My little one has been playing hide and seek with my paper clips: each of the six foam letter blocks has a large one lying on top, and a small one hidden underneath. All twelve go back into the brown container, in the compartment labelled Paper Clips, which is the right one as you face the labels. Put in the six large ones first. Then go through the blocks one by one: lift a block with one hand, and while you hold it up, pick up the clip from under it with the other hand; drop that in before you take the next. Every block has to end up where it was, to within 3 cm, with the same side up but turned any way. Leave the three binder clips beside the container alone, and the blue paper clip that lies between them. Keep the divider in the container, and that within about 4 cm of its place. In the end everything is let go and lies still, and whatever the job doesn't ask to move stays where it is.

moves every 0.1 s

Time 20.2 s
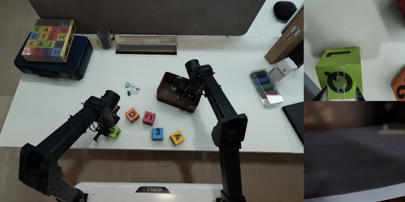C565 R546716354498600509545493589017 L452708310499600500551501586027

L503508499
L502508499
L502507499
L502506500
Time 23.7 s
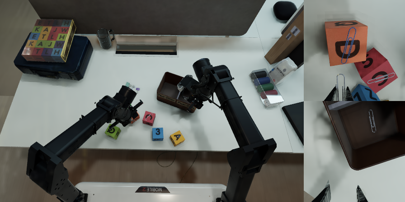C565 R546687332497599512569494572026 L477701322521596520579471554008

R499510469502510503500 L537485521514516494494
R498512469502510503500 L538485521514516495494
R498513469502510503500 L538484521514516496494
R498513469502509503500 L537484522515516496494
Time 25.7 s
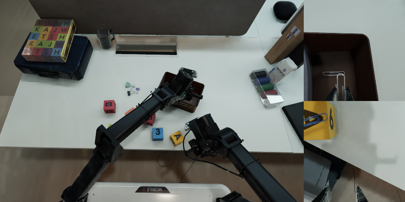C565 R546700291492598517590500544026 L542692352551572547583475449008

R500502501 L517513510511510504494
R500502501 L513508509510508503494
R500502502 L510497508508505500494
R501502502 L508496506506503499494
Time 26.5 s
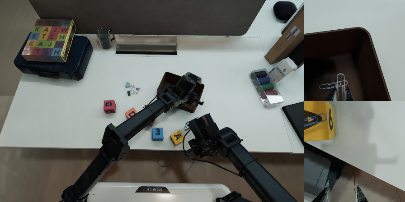C565 R546700291492598517590500544026 L546702354551571548578485439008

L506498504504501498494
L506497504504501498494
L506497505504501499494
L505495504503501499494
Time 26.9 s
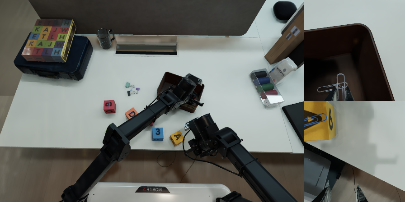C565 R546700291492598517590500544026 L547704354551571548577486438008

L504492504503501498494
L503489503503501498494
L504489503503501497494
L504489503503500497494
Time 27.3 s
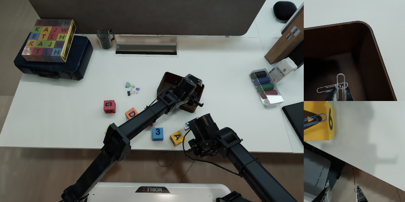C565 R546700291492598517590500544026 L547706354551571548577487438008

L504488503503500497494
L503488503502500498494
L502491502
L501495501
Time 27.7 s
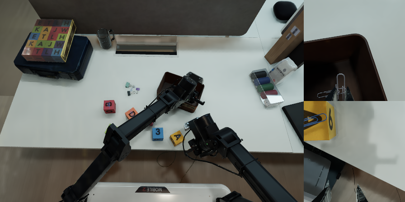C565 R546700291492598517590500544026 L548702355553569550577487437008

L499503499
L499502499
hold
hold
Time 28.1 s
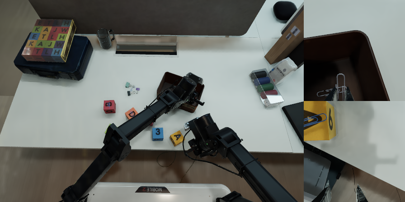C565 R546700291492598517590500544026 L548703355552570549577487437008

hold
L500498500501500499514
L500498500501500499512
L498490500500500499508
L496480500
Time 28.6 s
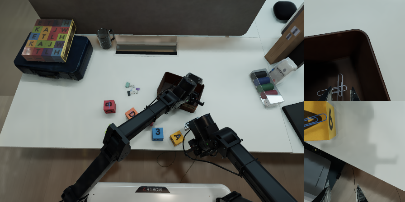C565 R546700291492598517590500544026 L547702355552570549577487437018

L489472499498497498500
L483467499495495497500
L474473498493494498508
L467481496492494499508
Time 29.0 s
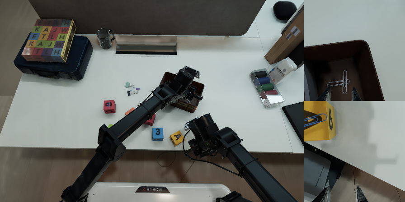C565 R546700291492598517590500544026 L541690355552570549579482442023

L463492495492494499505
L462499495491494499500
L462504496491493499500
L463506496492493499500
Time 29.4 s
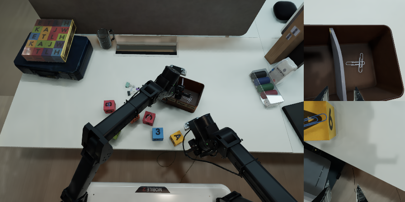C565 R546700291492598517590500544026 L526689353547576545584477450025

L463508496492494500500
L464507496491494500500
L462508495491493500500
L461510493490493501500
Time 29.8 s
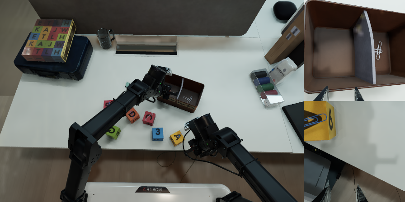C565 R546700291492598517590500544026 L512691352543580541588473460025

L462510493490493502500
L462511493489493503500
R492501505500504500500 L461511492489493504500
R485502509500509500500 L460512492488493504500
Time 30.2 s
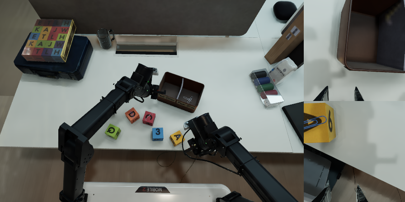C565 R545701292493598517591499541026 L498694351537586536592473471025

R476503516500515500500 L460511491488493504500
R471503520500519500500 L460511491488493504500
R468504523501521499500 L460512490488492505500
R469504522501521499500 L461512490488492506500
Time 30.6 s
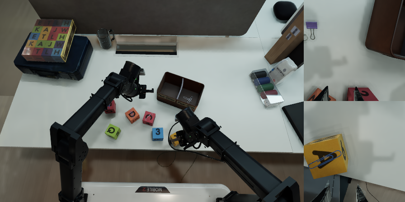C565 R535702299498599517597498525026 L485696349530591529595475481025

R470504522502521500500 L461512489488492506500
R470503521502522500500 L460511490488492507500
R470503521502522499500 L459510491488492507500
R470504520501521499500 L459510491488492508500
